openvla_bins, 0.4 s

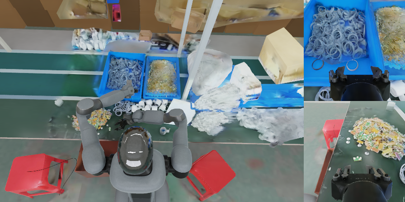R -330 237 1490, -76 38 53, -4 -84 54, 46. L -187 -100 1563, 0 -8 100, 100 5 1, 79. Camera 1427, 2 -54 -84

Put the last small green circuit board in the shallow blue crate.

127 128 127 127 128 129 116 127 128 125 128 128 128 200
